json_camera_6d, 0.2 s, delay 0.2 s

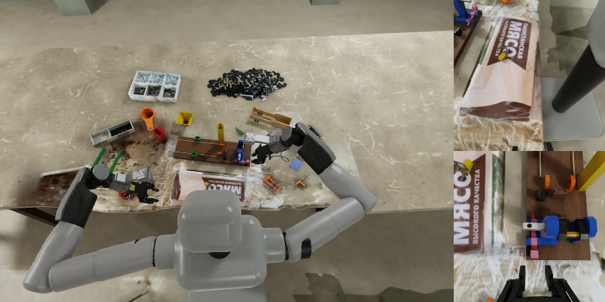R 125 32 1202, -48 35 80, 14 -88 46, 27. L -304 187 1114, 61 37 70, 5 86 -50, 40. Camera 1145, -1 -48 -88
{"right": {"position": [0.125, 0.032, 1.202], "rotation": [-0.867, -0.330, -0.374, 0.135, -0.877, 0.461], "gripper": 0.027}, "left": {"position": [-0.304, 0.187, 1.114], "rotation": [0.789, -0.340, -0.512, 0.046, 0.863, -0.502], "gripper": 0.040}}

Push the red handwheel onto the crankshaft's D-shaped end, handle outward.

{"right": {"position": [0.125, 0.032, 1.202], "rotation": [-0.867, -0.331, -0.374, 0.135, -0.877, 0.462], "gripper": 0.027}, "left": {"position": [-0.406, 0.204, 1.108], "rotation": [0.766, -0.466, -0.443, 0.189, 0.822, -0.537], "gripper": 0.040}}
